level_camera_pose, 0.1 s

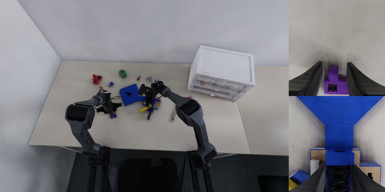R 17 955 466, -24 97 10, 38 0 92, 32. L -239 974 381, 0 100 1, 96 0 28, 30. Camera 992, -1 89 46, 100 1 0
R504739367476597510538500592032 L440744345500600501596500528030

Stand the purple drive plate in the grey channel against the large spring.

L440745344500600500596500527031
